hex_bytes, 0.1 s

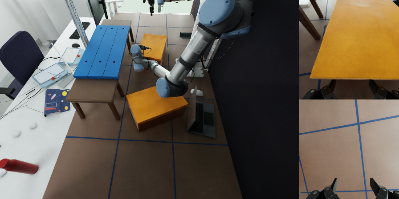R 39 835 1868, 9 99 -12, 19 10 98, 87. L -64 919 1068, 13 84 52, 98 -2 -21, 88. Camera 1013, 1 83 56, 100 -1 0

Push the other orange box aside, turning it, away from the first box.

7FD7BB8208047E181801883B7E48237F17FB825000
